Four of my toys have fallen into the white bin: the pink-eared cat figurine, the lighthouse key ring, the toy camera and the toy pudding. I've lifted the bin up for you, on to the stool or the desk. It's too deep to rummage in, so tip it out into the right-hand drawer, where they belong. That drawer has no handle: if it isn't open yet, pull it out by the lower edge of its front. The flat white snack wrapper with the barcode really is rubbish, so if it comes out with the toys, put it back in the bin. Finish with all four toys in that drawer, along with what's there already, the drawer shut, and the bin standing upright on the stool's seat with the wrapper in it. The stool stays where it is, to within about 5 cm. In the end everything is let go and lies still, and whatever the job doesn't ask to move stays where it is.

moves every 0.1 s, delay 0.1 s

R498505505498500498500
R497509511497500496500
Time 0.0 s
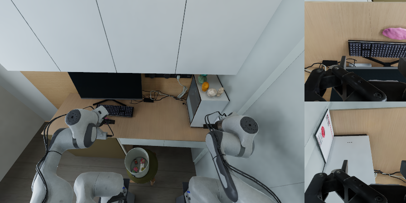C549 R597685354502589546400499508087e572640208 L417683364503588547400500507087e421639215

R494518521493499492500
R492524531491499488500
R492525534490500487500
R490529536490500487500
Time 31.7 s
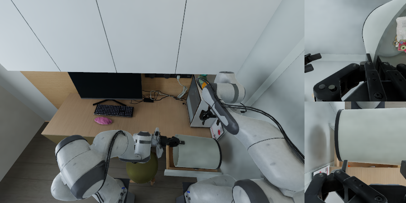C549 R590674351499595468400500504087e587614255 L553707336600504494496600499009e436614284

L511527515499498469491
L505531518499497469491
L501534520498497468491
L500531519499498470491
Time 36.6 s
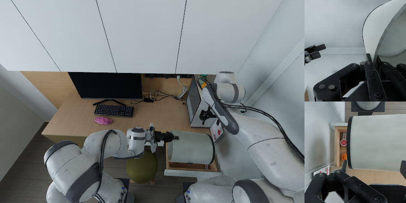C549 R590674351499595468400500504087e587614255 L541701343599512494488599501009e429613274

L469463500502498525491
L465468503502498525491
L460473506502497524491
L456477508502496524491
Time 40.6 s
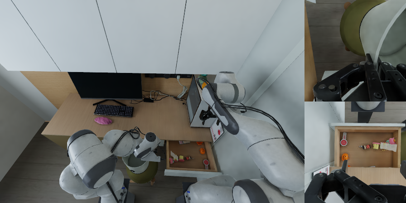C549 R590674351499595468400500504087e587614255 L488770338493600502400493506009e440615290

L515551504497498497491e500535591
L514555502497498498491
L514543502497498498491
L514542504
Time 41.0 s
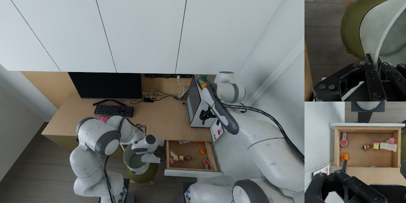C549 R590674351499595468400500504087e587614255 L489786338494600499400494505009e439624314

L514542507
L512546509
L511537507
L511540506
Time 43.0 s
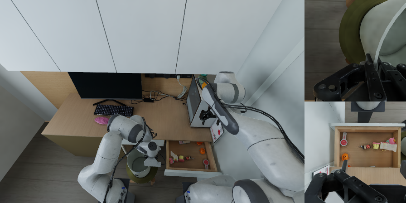C549 R590674351499595468400500504087e587614255 L491818340493600500400493504009e459651336

L505504501
L505504501
L506504501
L506504501
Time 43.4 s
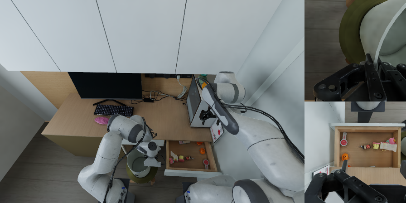C549 R590674351499595468400500504087e587614255 L491818340494600500400494504009e459651336

L506504501
L505503501
L505503501
L505503501
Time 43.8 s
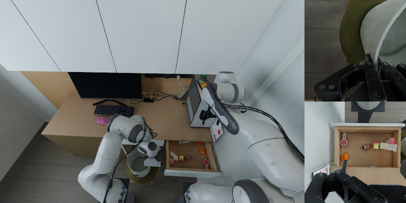C549 R590674351499595468400500504087e587614255 L491818340494600500400494504009e459652336

L504503500
L504503500
L504503500
L504503500
L503502500
L503502500
L503502500
L503502500
L503502500
L503502500
L502502500
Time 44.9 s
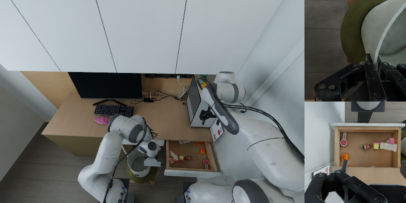C549 R590674351499595468400500504087e587614255 L491819341495600500400495504009e460652336

L502502499
L501502499
hold
hold
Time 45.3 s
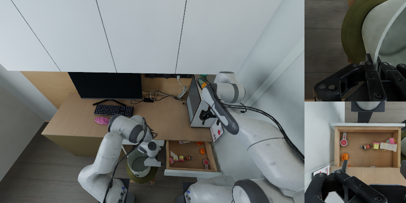C549 R590674351499595468400500504087e587614255 L492819341495600500400495504009e460652337

hold
L501501500500500500534
L501501500500500500534
L501501500500500500534
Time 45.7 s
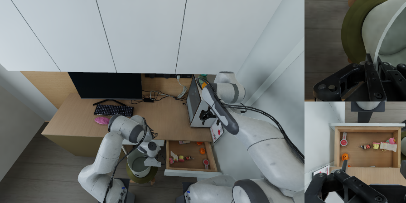C549 R590674351499595468400500504087e587614255 L492819341496600500400496504018e460652337

L499500499500500500524
L498486498500500499515
L498473498500500498505
L497461499500500497500
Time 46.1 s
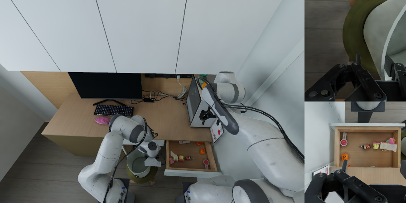C549 R590674351499595468400500504087e587614255 L493819341497600500400497505043e460652337

L494450499500500497500
L492448498500503498500
L490450496500505499500
L491441495499511500500
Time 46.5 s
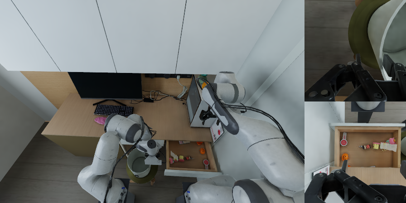C549 R590674351499595468400500504087e587614255 L496811342501600499400501505043e455646334

L491432494499516501500
L491426495499521502500
L487425495500525503500
L486438495500527504500
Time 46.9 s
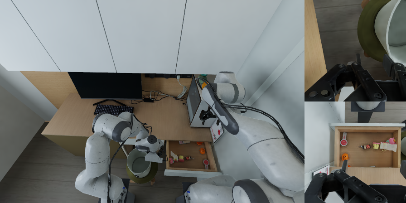C549 R590674351499595468400500504087e587614255 L502794342507600497402507518043e443635329

L487452494500529505500
L491465492499529505500
L496473492498529504500
L499476493497529504500
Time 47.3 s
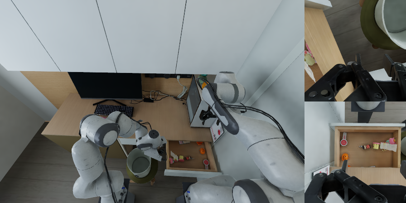C549 R590674351499595468400500504087e587614255 L507777343507600496412508546043e433626320

L501477496497529504500e490491488
L504478498497529504500e491494491
L507479497497530503500
L509483496496530503506
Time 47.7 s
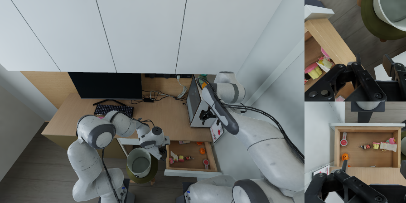C549 R590674351499595468400500504087e587614255 L512771344507600495425509566043e430625319

L512486495495529503506
L515493495494529503510
L519498495493529502505
L521502494493530502509
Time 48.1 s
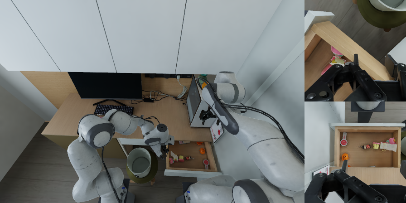C549 R590674351499595468400500504087e587614255 L519766346506600493445509583052e430627321

L523505494494531502505
L524506495494531503509
L524507496494531503505
L525508497495530503507e519526524
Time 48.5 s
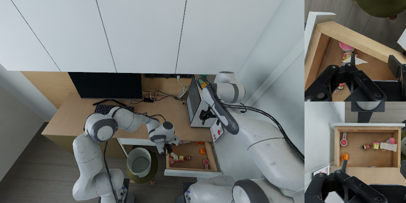C549 R590674351499595468400500504087e587614255 L529765346505599490470512595061e432633329

L525510497495530502500e522526522
L519517495496526503500
L513521493496521503500
L507522492496516504500
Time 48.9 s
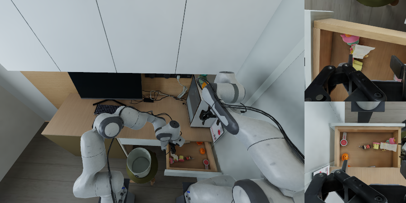C549 R590674351499595468400500504087e587614255 L539768347503599487495514599066e438641336

L502520492497513504500
L499516494497511504500
L497512495498510504500
L495510496498509504500
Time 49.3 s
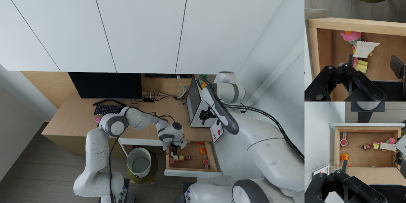C549 R590674351499595468400500504087e587614255 L542774346503599485502515599066e441646339

L494508495499508504500
L494508495499507504500
L494508494499507504500
L493506495499507504500
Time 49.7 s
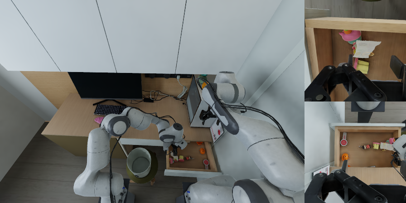C549 R590674351499595468400500504087e587614255 L544777345502599484505516599066e443648341

L493504496499506504500
L492501497499506503500
L491500497499506503500
L490499497499505504500
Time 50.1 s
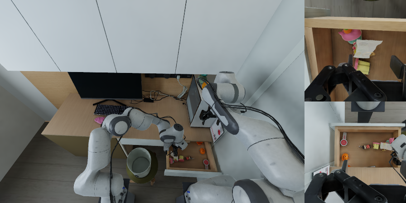C549 R590674351499595468400500504087e587614255 L544778345502599484506516599066e444650341

L490499497499505504500
L490499496499505504500
L490499496499505504500
L489499496499505504500
L489499496499505504500
L489499496499505504500
L490499496499505504500
L490499496499505504500
L491498496499504503500
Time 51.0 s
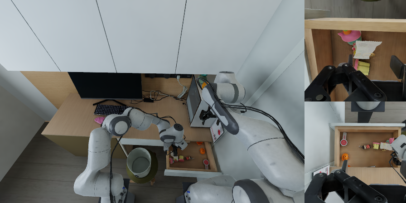C549 R590674351499595468400500504087e587614255 L544778345501599484507516598066e444650341

L493498496499504503500
L493498496499504503500
L493498496499504503500
L493498496499503503500
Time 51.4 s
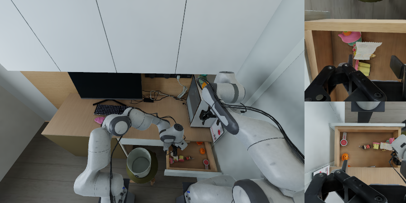C549 R590674351499595468400500504087e587614255 L543778345501599484507516598066e444650341

L493498497499503502500
L493497497499503502500
L493497497499503502500
L493497497499503502500
L493497497499503502500
L493497497499503502500
L494497497499502502500
L495497497
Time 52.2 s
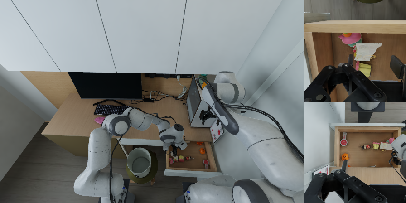C549 R590674351499595468400500504087e587614255 L543779345500599484509516598066e444650341

L496497497
L497496498
L497496498
L497503496499500501495
L498510495498500501495
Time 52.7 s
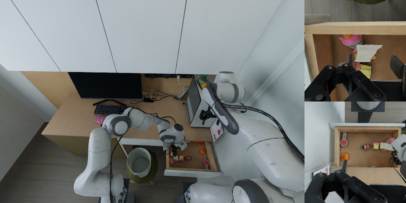C549 R590674351499595468400500504087e587614255 L542779345499599483509517598066e444650341

L498520493
L498530491
L500531491
L504529493
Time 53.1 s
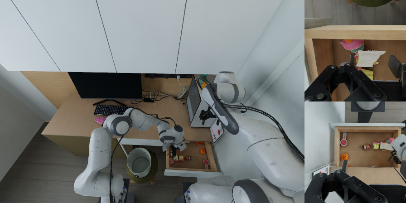C549 R590674351499595468400500504087e587614255 L540784343497598482510519598061e445652342

L506522496
L506516498
L506512500
L506509500
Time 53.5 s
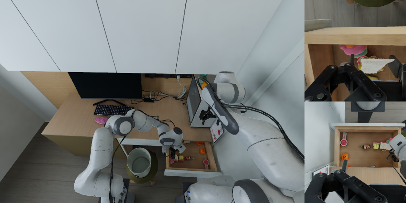C549 R590674351499595468400500504087e587614255 L540789341497598481511520597061e447655344

L506506500
L506505500
L505504500501498499460
L505503501501498499460
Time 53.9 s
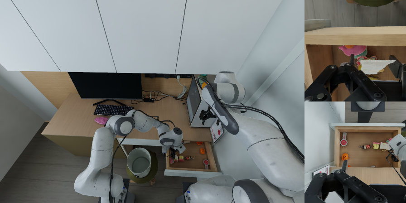C549 R590674351499595468400500504087e587614255 L540790341497598481511520597060e448656344

L505503500501498499460
L505504500501498499460
L504504500501498499460
L504504500501498499460
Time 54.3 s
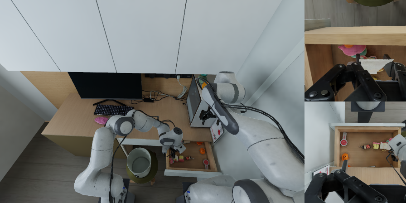C549 R590674351499595468400500504087e587614255 L541790341497598481511520597043e448656344

L504498501501498499460
L505492502
L505476504
L504460506
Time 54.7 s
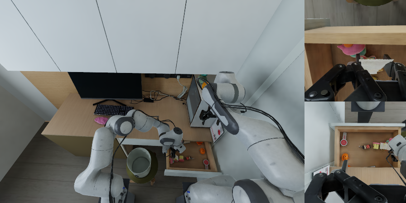C549 R590674351499595468400500504087e587614255 L541790342497598481511519598043e447655344

L499454506502498500490e489467483
L494453506504499500490e488462478
L485448504507500501490
L477442499508500501490
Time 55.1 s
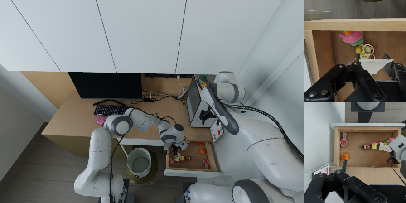C549 R590674351499595468400500504087e587614255 L544779344500598482509518598043e445650341

L471435497509500501490
L465433499510500502490
L465443500509500503490
L466455500509500503490
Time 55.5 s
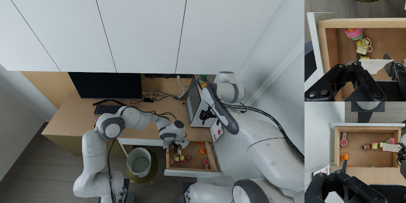C549 R590674351499595468400500504087e587614255 L542760344502599488509512599043e439638333

L473475499506500503490e490465459
L478490498504500503490e497477470
L483499498503500503490
L488501498
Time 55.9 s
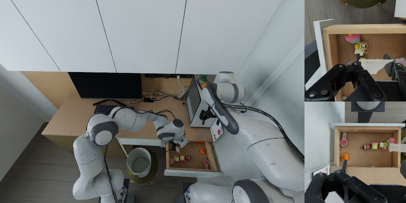C549 R590674351499595468400500504087e587614255 L537751345500600493510507599043e435629324

L491501498
L492501499
L493501499
L493501499
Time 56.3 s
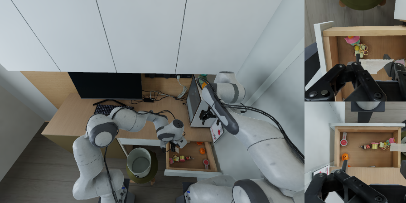C549 R590674351499595468400500504087e587614255 L536751344499600494510506599043e435628323

L494500500
L495500501
L495500501
L495500501
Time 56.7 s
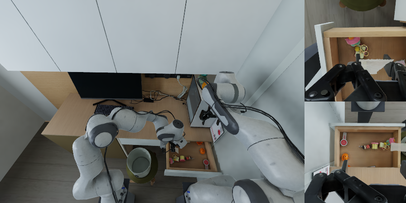C549 R590674351499595468400500504087e587614255 L536751344499600494510506599043e435628322

L495500500
L495500500
L496500500
L496500500
L496500500
L496500500
L496500500
L497500501
L498500501
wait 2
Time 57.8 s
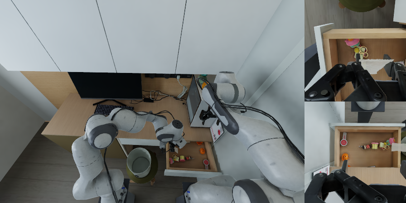C549 R590674351499595468400500504087e587614255 L534751344499600495509505599043e435627321

hold
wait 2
L497503498e500500499
L487513496498502502490e503498496
L472526493497503505490e508494489
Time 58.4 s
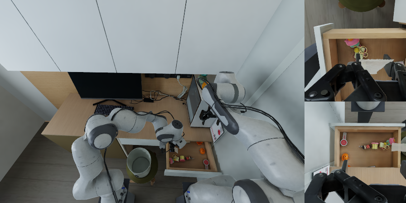C549 R590674351499595468400500504087e587614255 L534752344499600494510506599043e435626320

L454538492497505507490e513491481
L439545493498505509490e517487472
L427544496499505509490e518483463
L418536501500504508490e517480454
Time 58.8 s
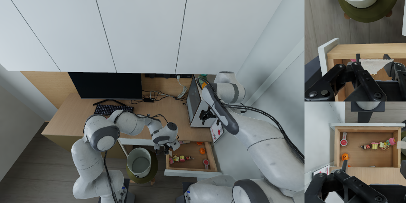C549 R590674351499595468400500504087e587614255 L521763342493599489513512598043e437625317

L413524507503503505490e512477447
L413511510505501502490e505476441
L416500511507500500490e498477438
L422492508508499497490e491479438
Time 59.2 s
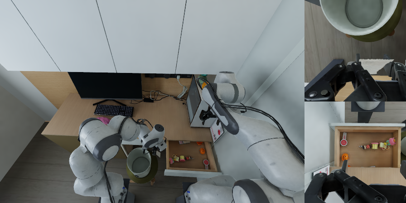C549 R590674351499595468400500504087e587614255 L493773345490599489512512598043e440619304

L432487504508499495490e485482441
L442485499508499494490e481485447
L453487494507499494490e480489455
L466490491505499495490e481492465
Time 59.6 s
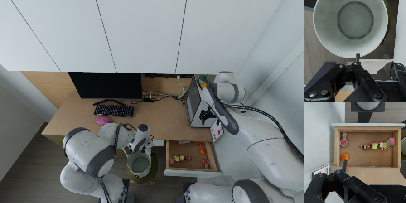C549 R590674351499595468400500504087e587614255 L473769349497600498509503600043e436614290

L479494488503500497490e485495476
L490498488e491498487
L497501489
L501503490
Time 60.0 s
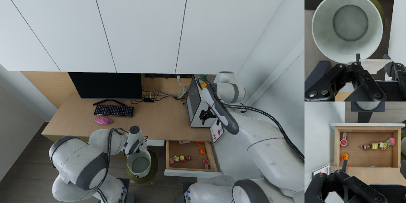C549 R590674351499595468400500504087e587614255 L468766349501600502508498600043e432613283

L502505491497502501490
L501506491497501501490
L500505493497501501490
L500505494497501501490
